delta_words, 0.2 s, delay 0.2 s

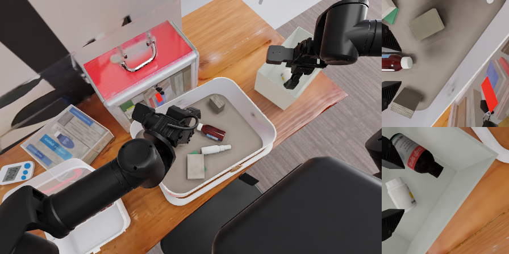R 374 722 471, 11 96 25, 14 -27 95, 68. L 8 686 258, 32 90 31, 40 -42 82, 48. Camera 821, 0 94 34, 100 0 0

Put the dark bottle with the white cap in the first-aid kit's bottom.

R right 0 open 1 L right 6 down 7 away 5 tipright 1 open 1
